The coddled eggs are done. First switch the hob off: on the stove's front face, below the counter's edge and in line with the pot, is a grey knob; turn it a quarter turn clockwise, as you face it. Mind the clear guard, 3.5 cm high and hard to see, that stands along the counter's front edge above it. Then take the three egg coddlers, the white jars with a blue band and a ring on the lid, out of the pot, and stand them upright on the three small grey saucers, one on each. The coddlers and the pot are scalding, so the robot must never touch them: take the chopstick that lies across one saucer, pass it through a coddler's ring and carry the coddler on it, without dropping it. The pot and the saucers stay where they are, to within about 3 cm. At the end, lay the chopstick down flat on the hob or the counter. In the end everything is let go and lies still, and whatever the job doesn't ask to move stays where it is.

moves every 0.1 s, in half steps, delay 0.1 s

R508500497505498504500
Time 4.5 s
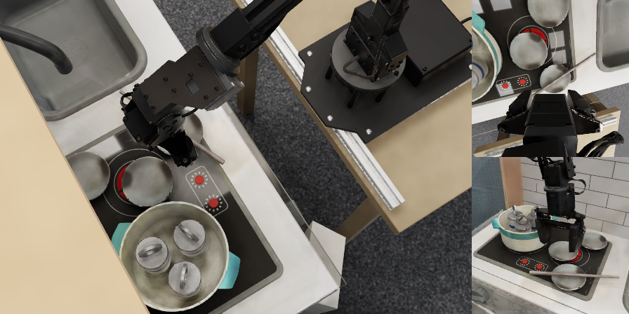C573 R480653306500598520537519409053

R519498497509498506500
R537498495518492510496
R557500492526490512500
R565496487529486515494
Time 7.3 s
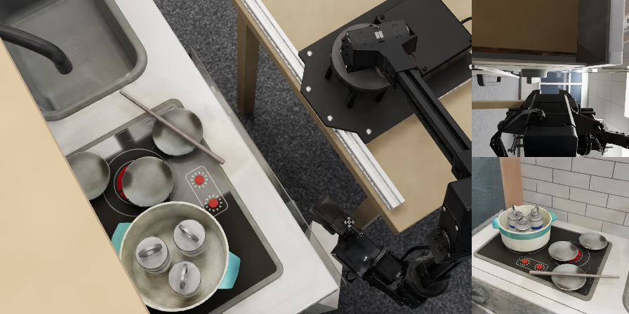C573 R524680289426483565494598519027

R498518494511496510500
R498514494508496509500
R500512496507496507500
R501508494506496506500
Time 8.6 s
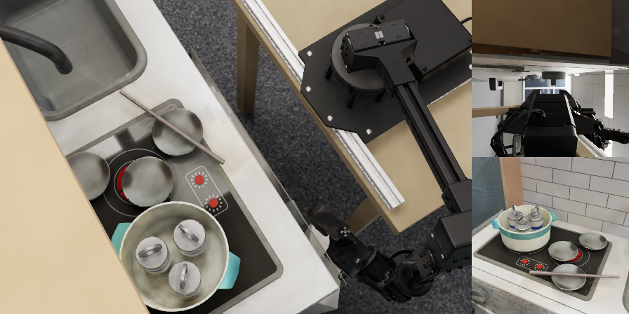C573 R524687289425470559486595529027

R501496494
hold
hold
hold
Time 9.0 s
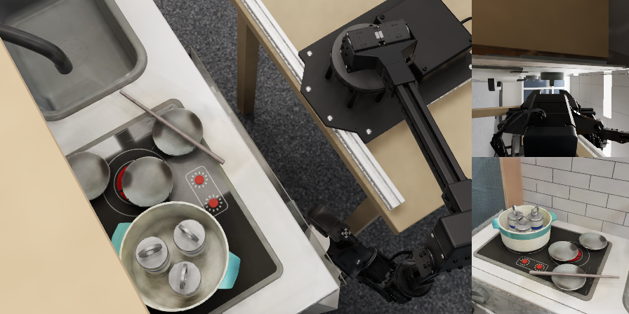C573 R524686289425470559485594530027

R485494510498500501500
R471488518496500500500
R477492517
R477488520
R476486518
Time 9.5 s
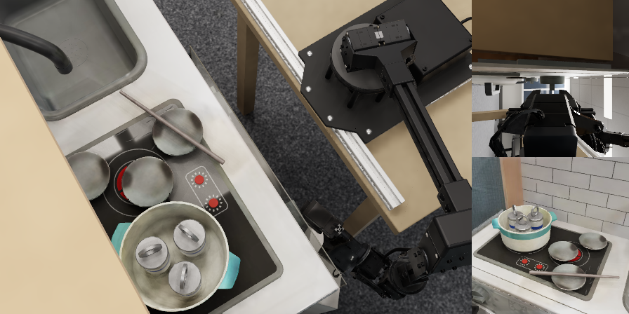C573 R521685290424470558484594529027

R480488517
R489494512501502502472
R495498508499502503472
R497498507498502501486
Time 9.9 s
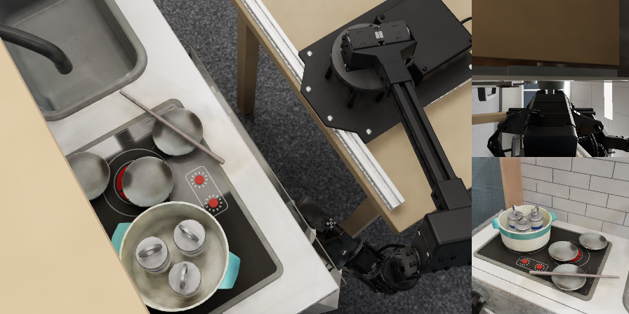C573 R519684291425469558484594529007

R497498507500500500493
R495498508500500500493
R495498508500502500493
R502500506492502495493
R505502508485500491493
R504502507476500485493
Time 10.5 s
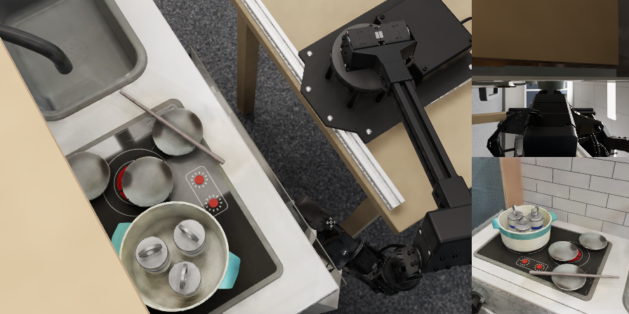C573 R519684291424476560488596524007

R503502505469500482493
R502502506469502482493
R502502503468502480493
R500504504467502481493
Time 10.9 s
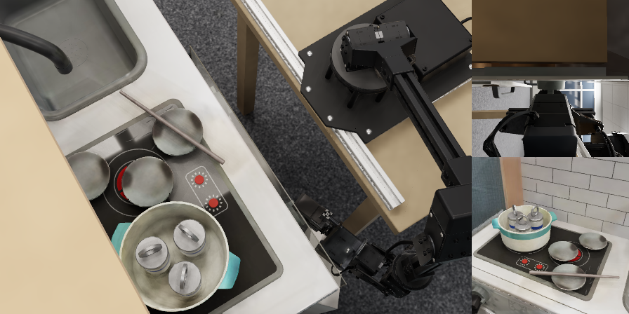C573 R518685291422501562501600501007

R497504507467504481493
R498502504468502480493
R497502499467500481493
R498502501467500481493
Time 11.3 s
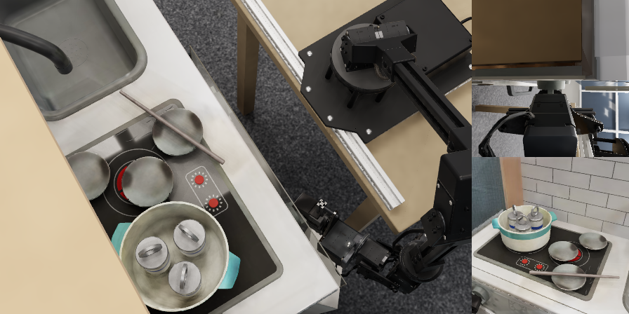C573 R519686291424527559516596477007

R498504501468500480493
R500504500468502480493
R500504500468502480493
R500504500467500478493
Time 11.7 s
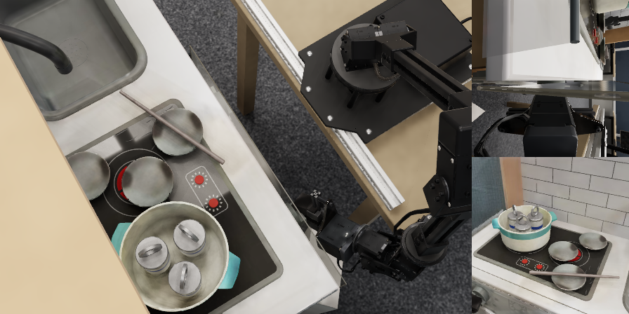C573 R519687291429551550529585455007

R500504500467500478493
R500504500467502478493
R500504500467500478493
R502504499467500478493
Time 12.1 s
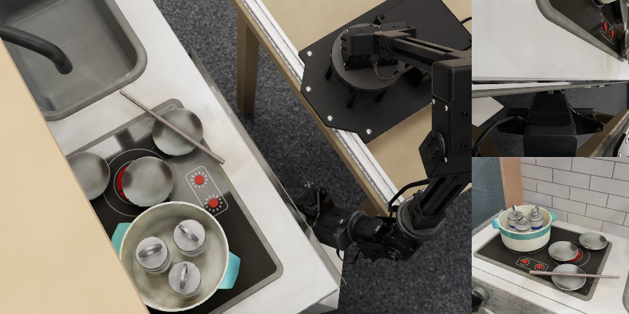C573 R519688290439571534541566436007

R502504499468500480493
R502504499470500479493
R502504499470500479493
R502502499475500483493
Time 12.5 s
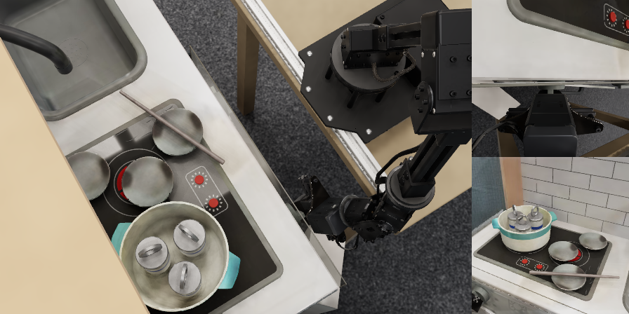C573 R520688290450585516548543423007

R503502501481500486493
R501502502490500492493
hold
hold
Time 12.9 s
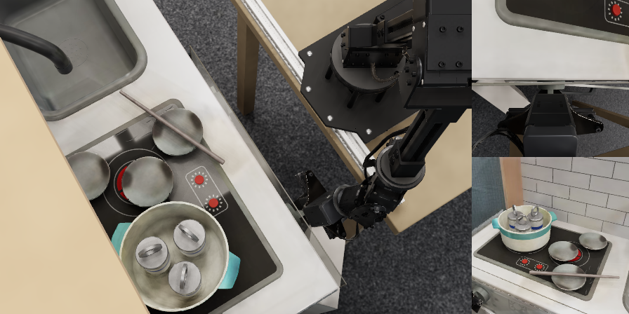C573 R520689289455589508550533420007

hold
R500500500501498502514
R500496500500498504513
R508486502502498503510
R515476505
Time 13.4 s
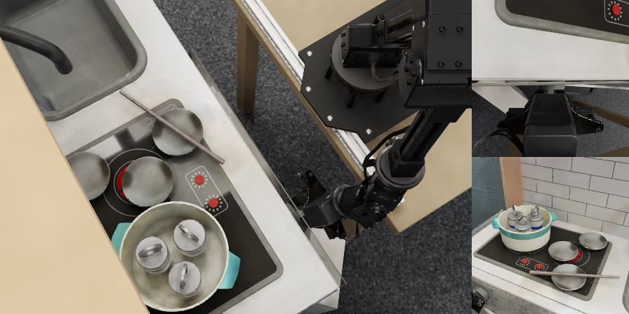C573 R520689290455589509550533420019

R521452510500508500500
R525430510495514496500
R513440506492518495500
R500460507492518495500
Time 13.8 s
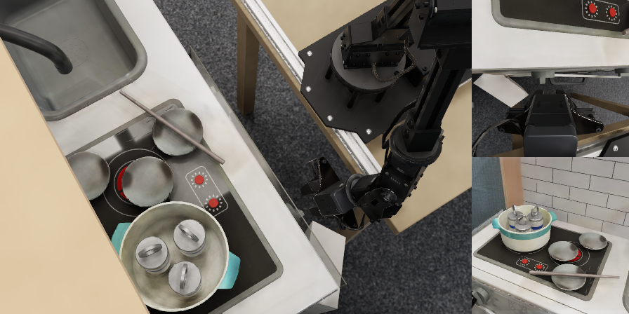C573 R523678291458590511544531416019

R494470513495520496500
R493470514495522496500
R490456511491528494500
R489444509487534491500
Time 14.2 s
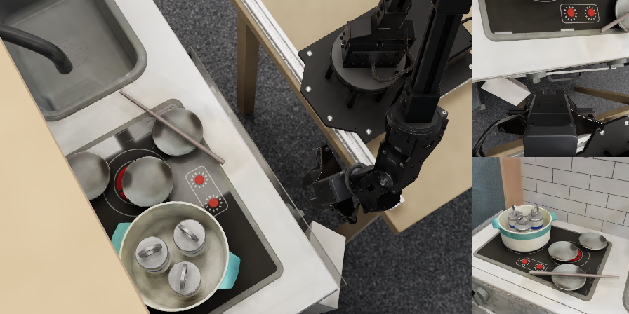C573 R522672294463592513533526409019

R485442510485536491500
R483446511485536488500
R474456512486536490500
R465462508485536491500
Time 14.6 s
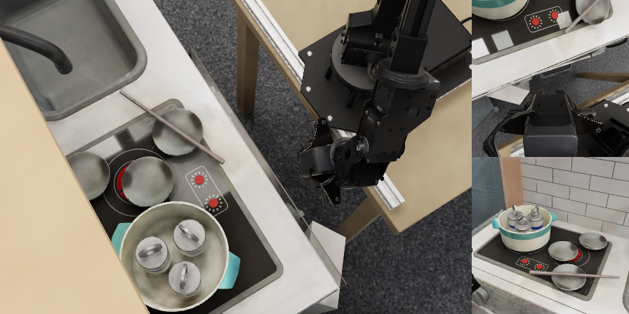C573 R518663298473595514512518402019

R454474503485536491500
R446484501485538491500
R443488503485538488500
R438490504486538490500
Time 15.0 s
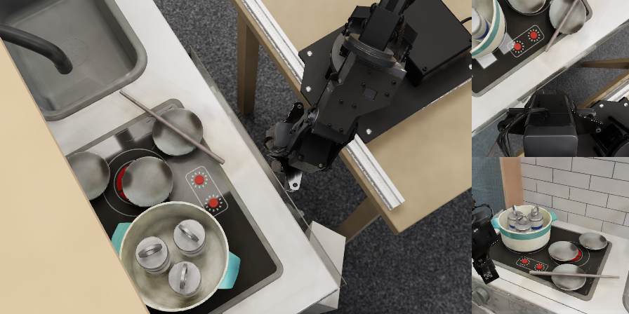C573 R509659300482598511489509401019

R437490505486538490500
R438492504486536490500
R441496504487536491500
R450500503489532490500
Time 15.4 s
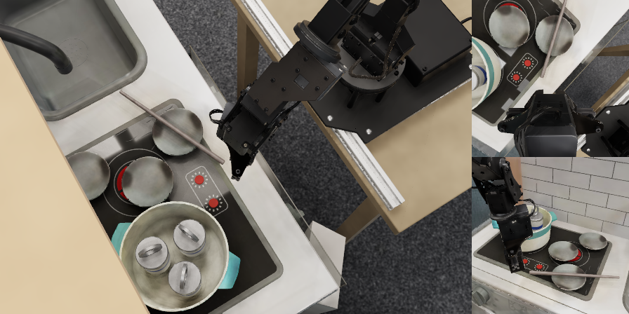C573 R497659302491599507465503407019

R463500502493522493500
R474506500492516495500
R479510497492514495500
R482510497494514494500
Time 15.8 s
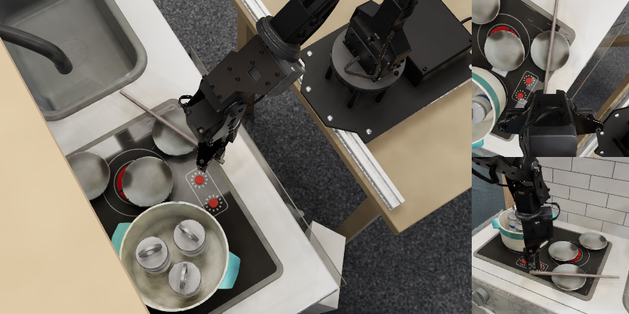C573 R492661304496600504452501412019

R485508495493512497500
R487506494493508497500
R490502495496506498500
R490504495496506498500
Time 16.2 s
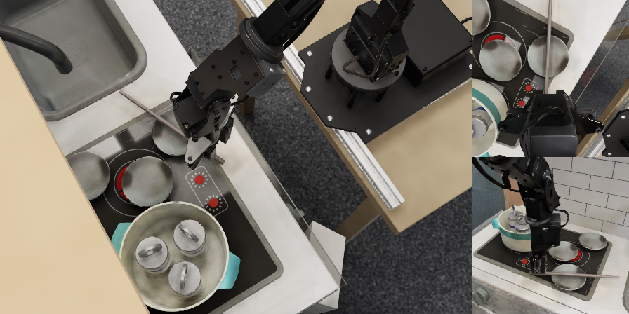C573 R490663305498600502447501415019

R488506493494506499500
R490506495494508499500
R493500493496504498500
R495496492
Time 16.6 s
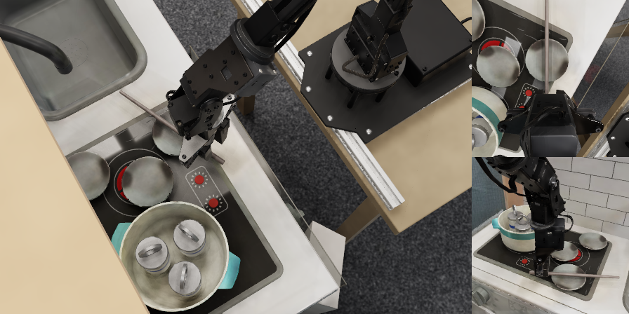C573 R489665305499600501443500418019

R496494490
R496494490
R496496490
R497496492
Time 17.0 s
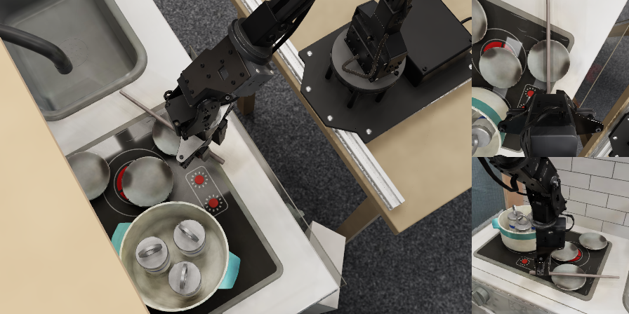C573 R488664305498600500443499418019

R500498496
hold
hold
hold
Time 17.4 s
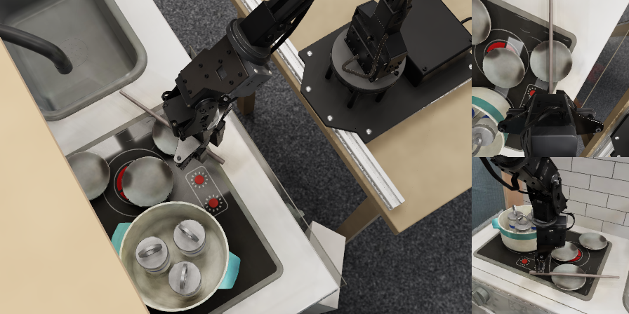C573 R488664304498600499443498418019

R506512498
R512522500501500497500
R514524500
R514522500502502496500
R515522502
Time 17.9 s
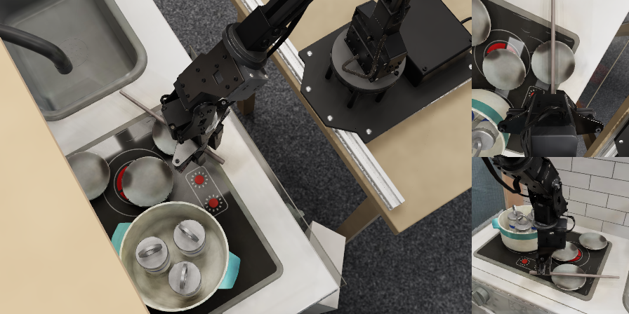C573 R488666304498600499443498418019

R512522504
R510520505
R512522504
R510520505
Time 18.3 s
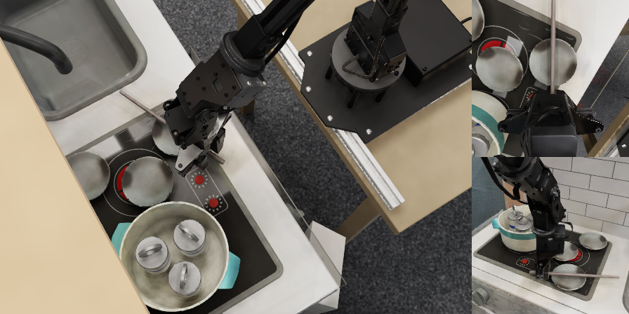C573 R488669303499600499443498418019

R510514505502502496480
R509508504502502496480
R509506504502500499492
R509504504502500499495
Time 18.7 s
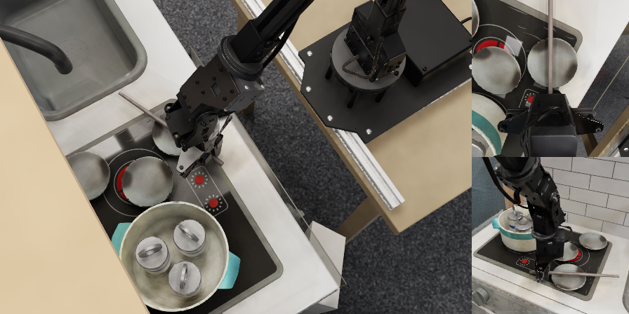C573 R488671304499600500443499418006

R509504504502502499495
R509506504502500499495
R509504504
R507504503
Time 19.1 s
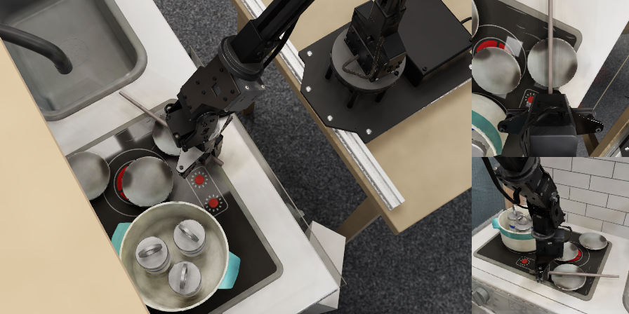C573 R488671303499600499442499418005

R507502503
R506502501
R504502502
hold
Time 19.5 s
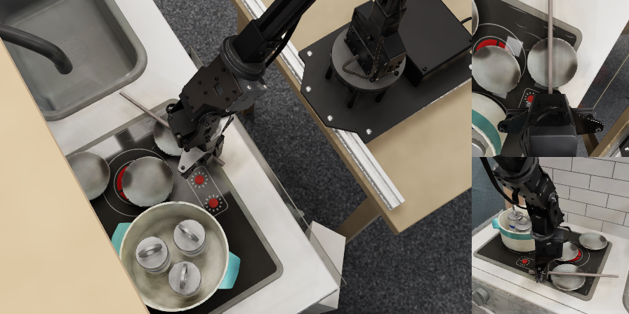C573 R489671303498600499442498418005

hold
R498478497498500501495
R491458494
R496426490498498504495
R498398482495494508495
R514394458492484510495
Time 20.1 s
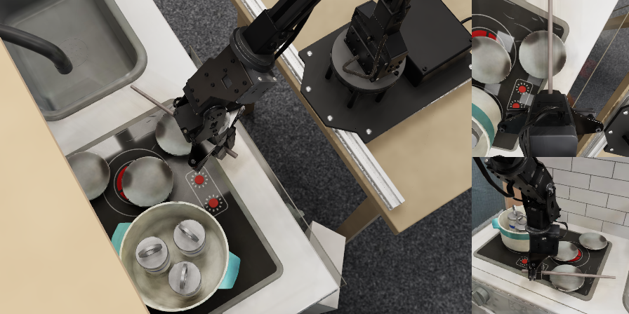C573 R494662304506600503444505417005

R531400440491476508495
R538430433492474505495
R536456430492478505495
R538468433492478503495
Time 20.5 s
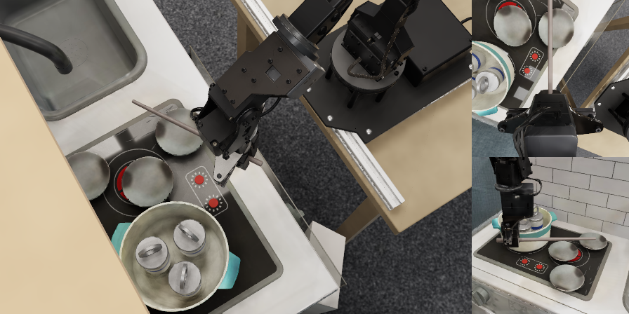C573 R502650294505600503457504410005

R522472453492484503495
R524480452494486502495
R532484439494484502495
R540486429494478499495
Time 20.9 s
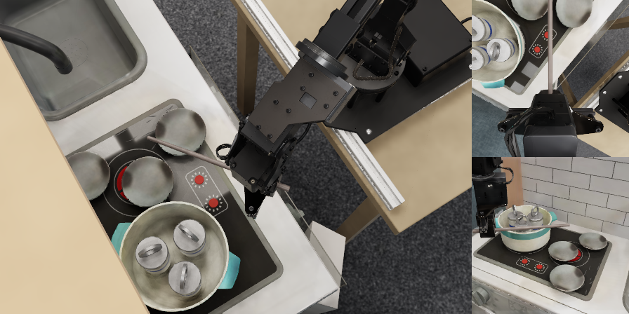C573 R509648285504600501468503405005

R524486452494488499495
R523490450494488499495
R530490438493484500495
R537490429490480499495
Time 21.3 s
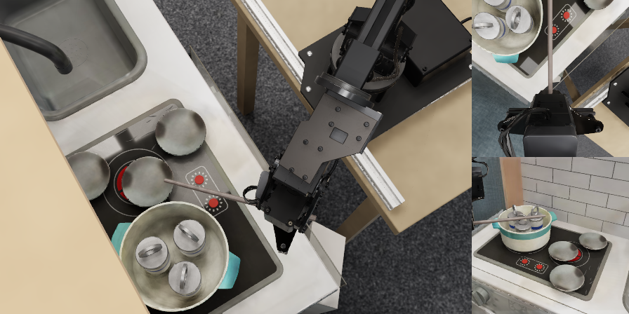C573 R515648276506600502479503402005

R524488449491486501495
R518498458493488500495
R517504456493486500495
R517506456493486500495
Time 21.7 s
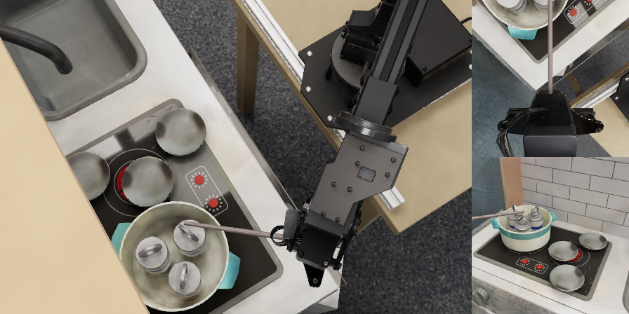C573 R521650270507600503488504401005

R515504460492488498495
R511500465490492499495
R507496470491494501495
R504494473493494500495
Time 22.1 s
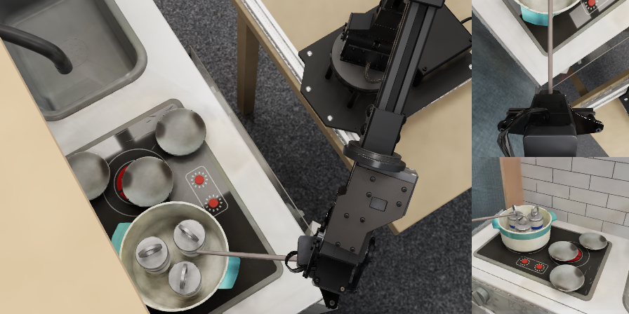C573 R524653266508600503494504400005

R504496473493494500495
R503498475491496501495
R503496472490496499495
R503496475492496498495
